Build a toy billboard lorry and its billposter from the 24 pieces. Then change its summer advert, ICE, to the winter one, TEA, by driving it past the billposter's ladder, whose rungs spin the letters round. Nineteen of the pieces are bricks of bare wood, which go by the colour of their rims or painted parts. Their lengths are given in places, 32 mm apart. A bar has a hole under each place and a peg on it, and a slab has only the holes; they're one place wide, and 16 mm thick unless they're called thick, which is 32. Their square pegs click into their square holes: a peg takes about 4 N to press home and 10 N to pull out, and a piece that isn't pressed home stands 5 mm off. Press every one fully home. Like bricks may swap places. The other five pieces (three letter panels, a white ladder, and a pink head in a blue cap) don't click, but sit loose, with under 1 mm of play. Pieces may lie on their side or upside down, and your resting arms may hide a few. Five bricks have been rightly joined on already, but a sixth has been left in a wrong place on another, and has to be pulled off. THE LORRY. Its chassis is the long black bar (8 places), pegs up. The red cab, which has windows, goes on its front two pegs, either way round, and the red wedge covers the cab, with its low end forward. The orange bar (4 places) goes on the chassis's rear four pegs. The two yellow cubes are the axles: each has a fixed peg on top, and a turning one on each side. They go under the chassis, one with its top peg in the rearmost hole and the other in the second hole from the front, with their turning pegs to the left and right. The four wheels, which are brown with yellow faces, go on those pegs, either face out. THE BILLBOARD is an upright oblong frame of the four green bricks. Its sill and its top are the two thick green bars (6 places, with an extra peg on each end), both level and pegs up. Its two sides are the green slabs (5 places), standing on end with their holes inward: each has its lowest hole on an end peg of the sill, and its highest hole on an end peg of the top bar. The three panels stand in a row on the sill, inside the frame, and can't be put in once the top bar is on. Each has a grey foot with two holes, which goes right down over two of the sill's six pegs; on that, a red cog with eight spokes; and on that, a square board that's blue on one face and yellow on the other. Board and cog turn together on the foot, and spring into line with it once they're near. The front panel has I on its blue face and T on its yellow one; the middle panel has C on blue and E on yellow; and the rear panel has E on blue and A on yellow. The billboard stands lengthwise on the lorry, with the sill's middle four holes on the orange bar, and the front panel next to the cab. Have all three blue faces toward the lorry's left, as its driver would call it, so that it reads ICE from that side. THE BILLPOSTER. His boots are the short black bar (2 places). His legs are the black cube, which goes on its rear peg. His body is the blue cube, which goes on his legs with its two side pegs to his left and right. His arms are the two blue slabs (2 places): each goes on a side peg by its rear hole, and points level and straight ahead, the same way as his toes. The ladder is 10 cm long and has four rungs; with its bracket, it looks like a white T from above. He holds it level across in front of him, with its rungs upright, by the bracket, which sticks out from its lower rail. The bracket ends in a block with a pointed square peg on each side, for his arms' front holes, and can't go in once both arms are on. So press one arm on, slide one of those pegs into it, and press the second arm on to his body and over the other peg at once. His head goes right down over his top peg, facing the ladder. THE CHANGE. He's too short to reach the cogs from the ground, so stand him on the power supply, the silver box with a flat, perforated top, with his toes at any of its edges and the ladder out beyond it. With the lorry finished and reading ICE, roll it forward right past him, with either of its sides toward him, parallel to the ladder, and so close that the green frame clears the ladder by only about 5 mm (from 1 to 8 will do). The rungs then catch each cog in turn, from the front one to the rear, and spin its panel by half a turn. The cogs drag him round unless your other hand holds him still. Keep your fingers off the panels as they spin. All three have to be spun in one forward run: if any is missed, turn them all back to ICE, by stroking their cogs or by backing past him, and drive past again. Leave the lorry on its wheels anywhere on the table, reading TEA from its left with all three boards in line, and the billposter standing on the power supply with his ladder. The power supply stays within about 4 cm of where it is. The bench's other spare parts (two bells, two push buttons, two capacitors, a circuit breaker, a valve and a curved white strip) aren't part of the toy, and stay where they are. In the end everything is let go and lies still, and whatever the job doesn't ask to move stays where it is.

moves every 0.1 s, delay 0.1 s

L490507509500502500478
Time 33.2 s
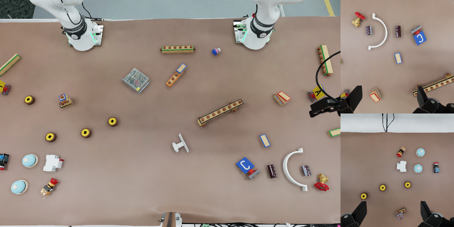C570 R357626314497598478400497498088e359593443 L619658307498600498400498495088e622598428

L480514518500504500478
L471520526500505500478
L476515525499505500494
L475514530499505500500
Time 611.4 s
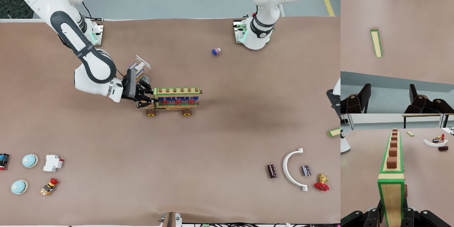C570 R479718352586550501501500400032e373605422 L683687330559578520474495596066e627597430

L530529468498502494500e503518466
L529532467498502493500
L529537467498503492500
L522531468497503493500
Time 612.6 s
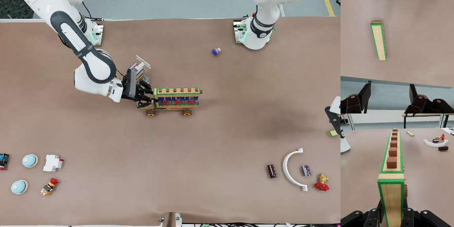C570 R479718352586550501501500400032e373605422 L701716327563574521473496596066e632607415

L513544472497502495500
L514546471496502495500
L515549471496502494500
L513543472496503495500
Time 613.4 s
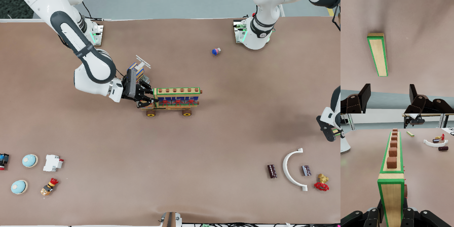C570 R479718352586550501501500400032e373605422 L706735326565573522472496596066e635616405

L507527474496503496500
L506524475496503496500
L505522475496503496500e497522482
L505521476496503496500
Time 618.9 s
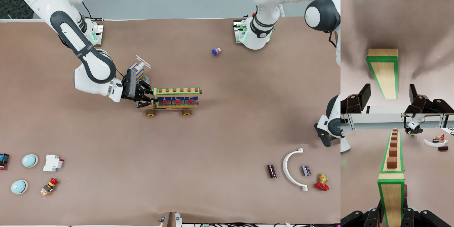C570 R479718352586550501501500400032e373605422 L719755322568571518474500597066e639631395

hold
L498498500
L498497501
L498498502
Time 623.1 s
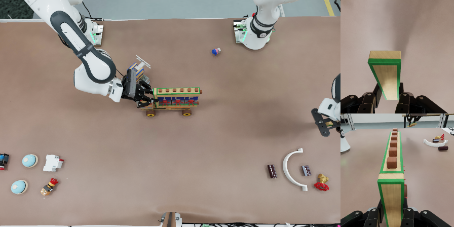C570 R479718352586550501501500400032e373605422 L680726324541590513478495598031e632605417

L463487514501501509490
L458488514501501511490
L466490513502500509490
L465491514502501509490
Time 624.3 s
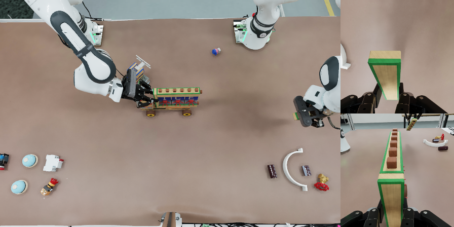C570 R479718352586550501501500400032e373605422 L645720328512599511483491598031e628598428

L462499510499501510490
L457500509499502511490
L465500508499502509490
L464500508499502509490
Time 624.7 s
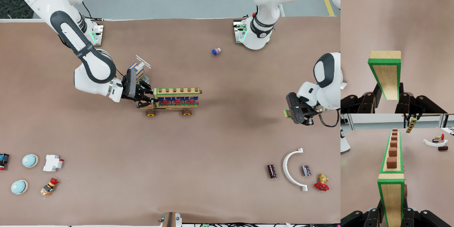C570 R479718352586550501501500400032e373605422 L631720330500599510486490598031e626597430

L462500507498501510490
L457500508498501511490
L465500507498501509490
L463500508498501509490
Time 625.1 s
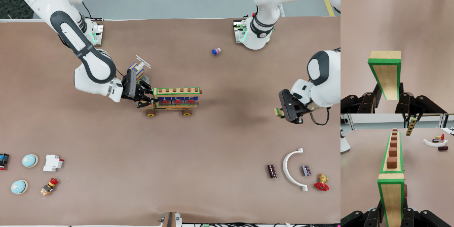C570 R479718352586550501501500400032e373605422 L620720332491599509488490599031e625596432

L460500508498501509490
L455500508498502511490
L463500507499501508490
L463500507498501509490
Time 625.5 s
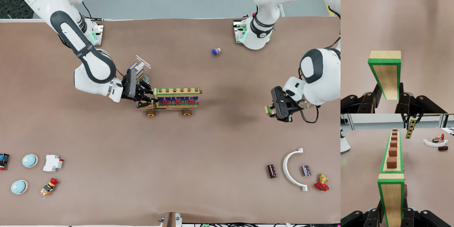C570 R479718352586550501501500400032e373605422 L606720333479597507490490599031e624596433

L461499507498501510490
L456499507498501511490
L464500507498501508490
L462500507498501508490
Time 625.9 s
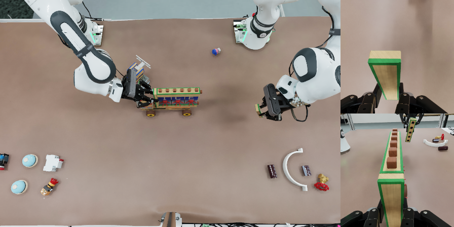C570 R479718352586550501501500400032e373605422 L596720334470595506492491599031e622595434

L460499507498501510490
L455499508497501511490
L464500507498501509490
L463500507498501508490
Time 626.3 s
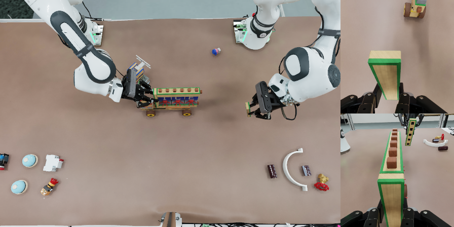C570 R479718352586550501501500400032e373605422 L582720336458591504494493600031e621595434

L460499507498501509490
L455499506497501511490
L463500505498501509490
L462502506498501509490
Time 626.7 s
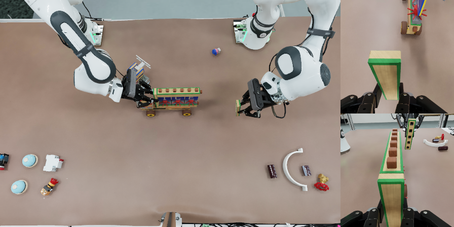C570 R479718352586550501501500400032e373605422 L570719338449586503496495600031e619595434

L459502505498501509490
L454503504498501511490
L461505503498501509490
L460506503498501509490
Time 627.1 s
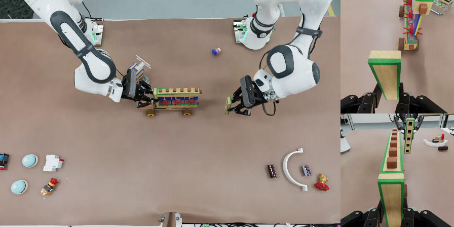C570 R479718352586550501501500400032e373605422 L559718340442581501497497600031e618595434

L460507502499501509490
L460507501499501510490
L463507500499501509490
L471507499499500507490e492507486
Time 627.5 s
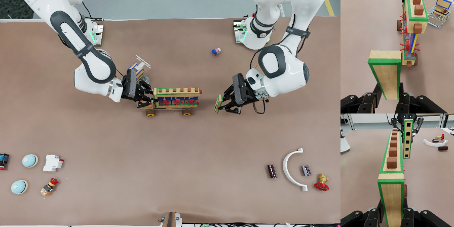C570 R479718352586550501501500400032e373605422 L549718341434575500499499600031e617596433

L475509497500500505490e492507486
L479510496500500503490
L481510494
L483510493
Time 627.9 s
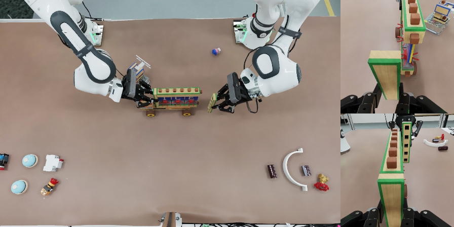C570 R479718352586550501501500400032e373605422 L542719343431572499499500600031e615597432

L485510492
L485510491500500503490
L485510492
L485510492
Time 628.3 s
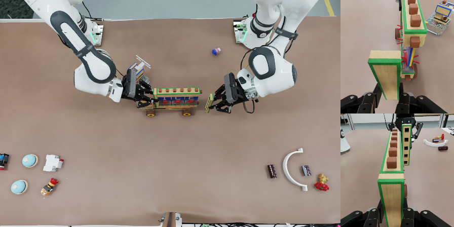C570 R479718352586550501501500400032e373605422 L539720343430572499499500600031e614597430

L487509493
L489507493
L491506493
L492505493
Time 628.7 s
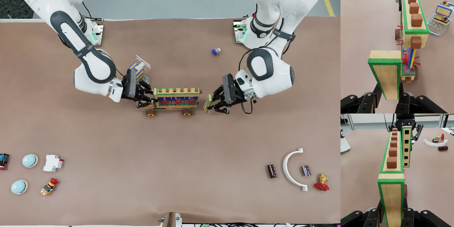C570 R479718352586550501501500400032e373605422 L538721343430571499499500600031e614598429

L492505493
L493505494
L495505495
L498503497
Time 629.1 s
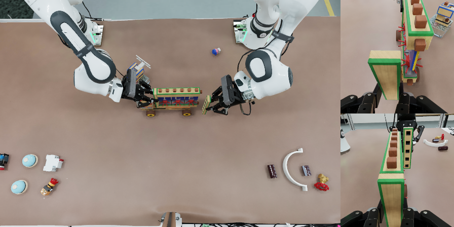C570 R479718352586550501501500400032e373605422 L536722342429571499499500600031e614599427

L501501498
L502499500
L502497501
L501497502
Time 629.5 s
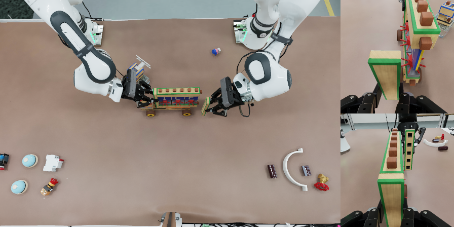C570 R479718352586550501501500400032e373605422 L536723341429571499499500600031e613600426

L500497502
L500497502
L501497502
L501497502
L501497502
L501497502
L501498502
L501499503
L501500503
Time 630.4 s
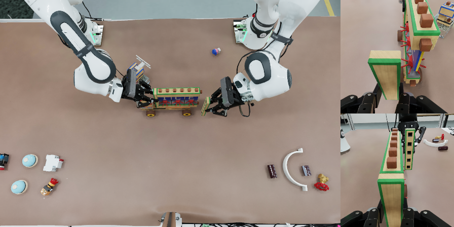C570 R479718352586550501501500400032e373605422 L536723340429570499499500600031e613600426

L501500503
L501501503
L500500512501500499490
L500499519501500498490
L499497523
L499496522500500497490
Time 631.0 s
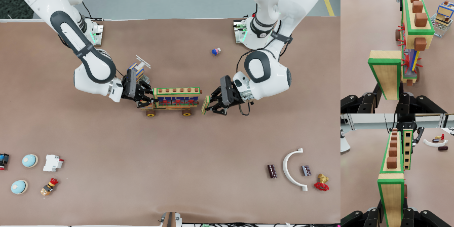C570 R479718352586550501501500400032e373605422 L536723344430571500500500600031e613599428

L498496519
L498497515500499497490
L497499512500498497490
L497500509500498497490
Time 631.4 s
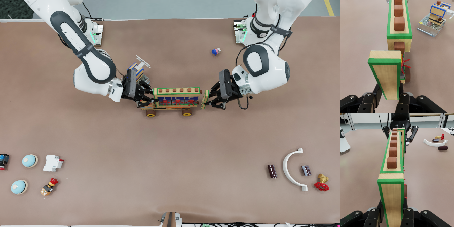C570 R479718352586550501501500400032e373605422 L535722350431572501501500600031e613597432

L497500508500498497490
L497500508500498498490
L497500506500497498490
L498500503500497498490
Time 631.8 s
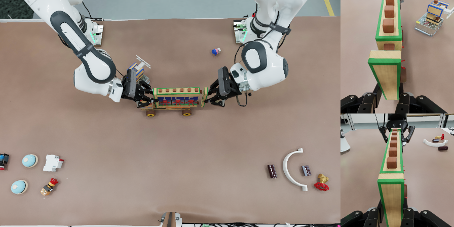C570 R479718352586550501501500400032e373605422 L534722352431573501501500600031e612596434

hold
hold
L499500498
L499500498
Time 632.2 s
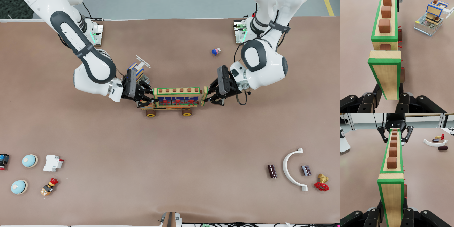C570 R479718352586550501501500400032e373605422 L535722353432573500500500600031e612596435

hold
hold
hold
hold
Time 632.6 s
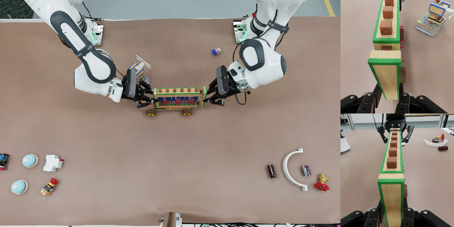C570 R479718352586550501501500400032e373605422 L534722353433574499499500600031e612596435

hold
hold
hold
hold
hold
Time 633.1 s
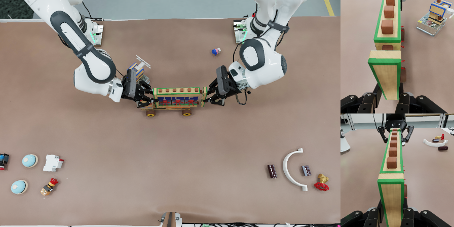C570 R479718352586550501501500400032e373605422 L534722352433574499498500600031e612596435

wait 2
L498500501
L496500501
L497500500
L497500500
hold
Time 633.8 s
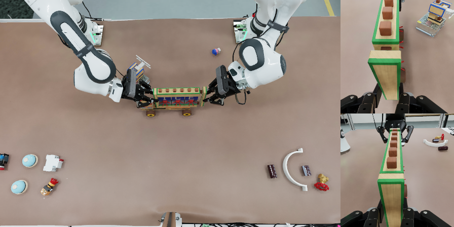C570 R479718352586550501501500400032e373605422 L534722353433574499499500600031e612596435

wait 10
L499501497
L499501497
L499501497
L499502497
L499502498
L500502498
L500503499
L500503499
L500503499
L500503499
L500503499
L500502499
hold
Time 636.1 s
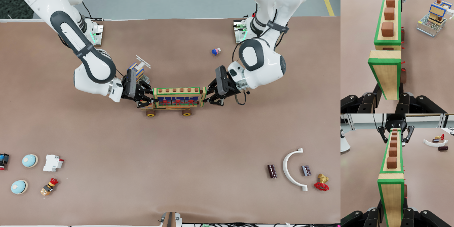C570 R479718352586550501501500400032e373605422 L533722352432574499498500600031e612596435

hold
hold
hold
hold
hold
hold
hold
hold
L500500502
L500499502
L500499502
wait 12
L500499502
L499499502
L499499501
hold
hold
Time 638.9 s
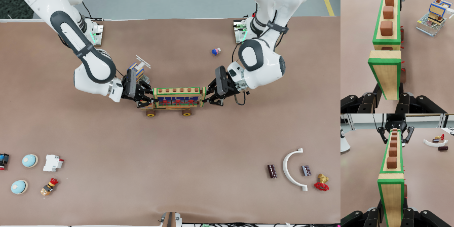C570 R479718352586550501501500400032e373605422 L533722352433574499499500600031e612596435

hold
L498499500
L497499500
L497499500
L497500500
L497500500
L497500500
L497500500
L497500500
L497500500
L497500501
L497500501
L498500501
L498499500
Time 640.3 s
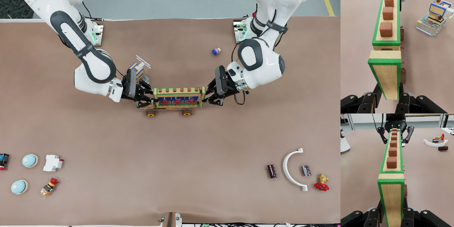C570 R479718352586550501501500400032e373605422 L532722353433574499499500600031e612596435

hold
L501500498
L501500498
L501500498498500500490
L501500498
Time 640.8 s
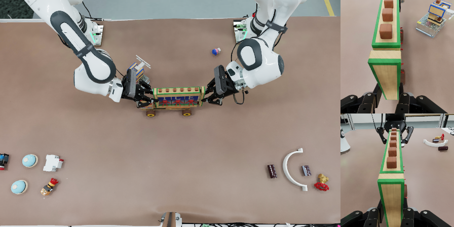C570 R479718352586550501501500400032e373605422 L532722353433574499499500600031e611596435

hold
hold
hold
hold
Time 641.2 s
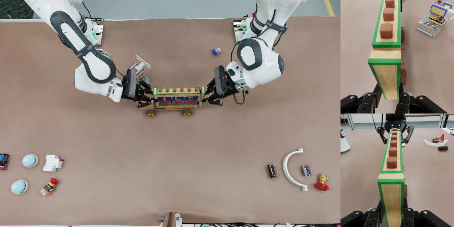C570 R479718352586550501501500400032e373605422 L532722352433574498498500600031e611596435

hold
hold
hold
hold
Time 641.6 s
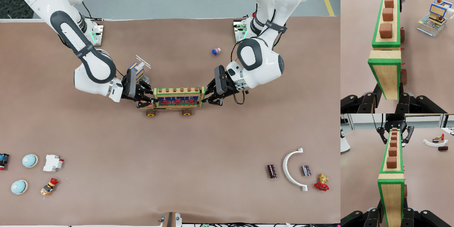C570 R479718352586550501501500400032e373605422 L532722352433574498499501600031e611596435

L500501500
L499501500
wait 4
L498500499
L497500499501500501490
L497500499
L498500499
L498501499
L498501499
L498501499
L498501499
L498501499
L498501499
L498501499
L498500499
L498500499
hold
L499500499500500501490
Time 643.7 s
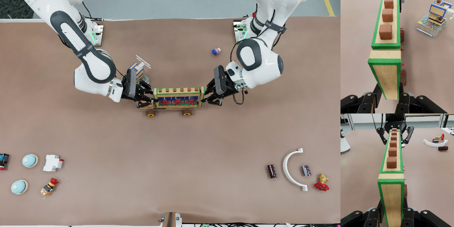C570 R479718352586550501501500400032e373605422 L531722352432574498499501600031e611596434

L498500499500500502490
hold
hold
hold
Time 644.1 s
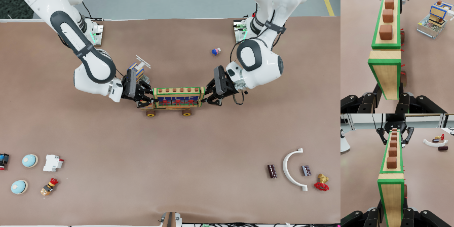C570 R479718352586550501501500400032e373605422 L531722352431573498498501600031e611596434

hold
R504499501500499499490 L495499500500500502490
R508497502500498498490 L490498501500499504490
R511495504501498498490 L486497502501500505490
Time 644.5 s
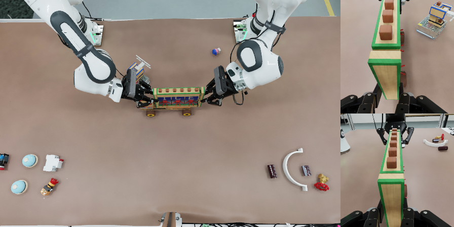C570 R479718352586550501501500400032e373605422 L531722352431572498498501600031e611596434

R515494505501498497490 L482496504501502506490
R520492507501497496490 L479494506501504504490
R523491508501497496490 L475492507501505502490
R527489509501496495490 L472491507502504500490
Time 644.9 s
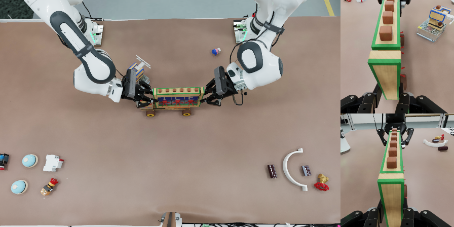C570 R479718352587550501501500400032e373605422 L529722352428570499499500600031e611597433

R530487510501496494490 L470490507502503498490
R534486511502496494490 L465489508502503500490
R538484512502495493490 L461487508502501502490
R538484513502495493490 L461488509502502505490
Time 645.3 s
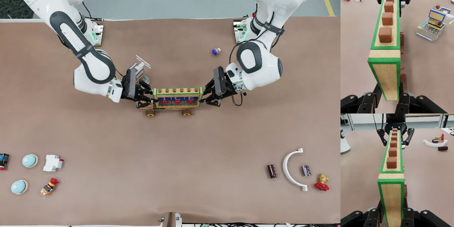C570 R479718352587550501501500400032e372605422 L529722352429570499499500600031e611597432

R538484513502495493490 L462488509502502507490
R538484513502495493490 L462487510502503507490
R538484513502495493490 L462487511502504507490
R539485513502495493490 L463487511502505504490
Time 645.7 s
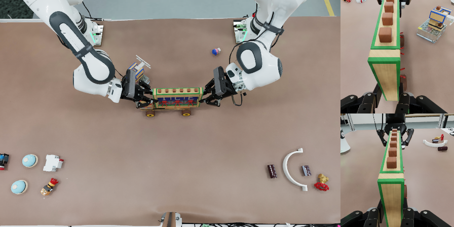C570 R478718351587550501501501400032e372605422 L529722352428570499499500600031e611597432

R539485513501495493490 L463487512502505502490
R539485513501495493490 L463487511502504501490
R539485513501495493490 L463487510502503500490
R528489510501496495490 L475491507501501499490
R519493507500497497490 L485495504501500499490
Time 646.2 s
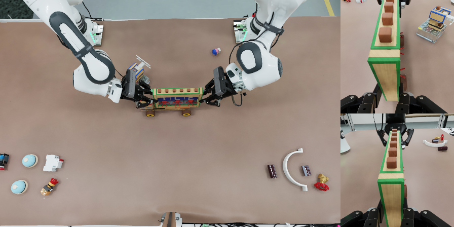C570 R478718351587550501501501400032e372605422 L529722352428570499499500600031e611597432

R515495506500498498490 L490496503500499499490
R508498503500498499490 L497499502
R503500502500499500490 L502501501
R499502500499499501490 L506503500
R496503500 L510504500499498499490
R494504499499500502490 L512505500499499498490
R492505498 L514505500499500497490
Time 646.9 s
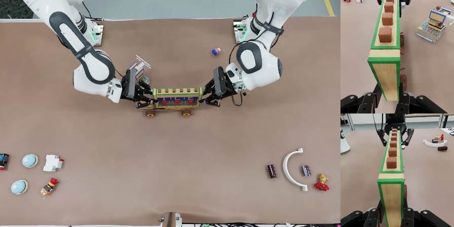C570 R478718351587550501501501400032e372605422 L529722352428570499499500600031e611597432

R492505498 L515505499499499496490
R492505498 L515504499499499495490
R495504499 L512503500499499495490
R497503500 L509502500499499496490
R500502501499499501490 L506502501500499496490
R501501501 L505501501500500496490
L505501501500500496490
L505501501500500496490
L505501501500500496490
L505501501500500496490
L505501501500499497490
